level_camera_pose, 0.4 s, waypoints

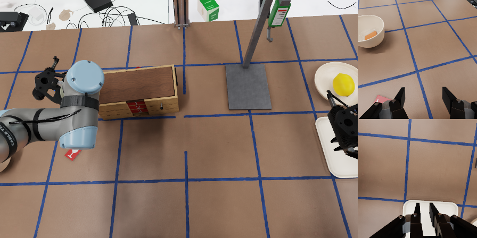R 404 618 197, 0 100 0, -10 0 100, 19. L -406 664 352, -58 79 18, 25 -3 97, 66. Camera 798, -4 91 42, 100 5 0
R601654299500600500490500600019 L398666338442579518525497597066

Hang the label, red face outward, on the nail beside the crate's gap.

R606655298500600500490500600018 L397668334440580505505497600066
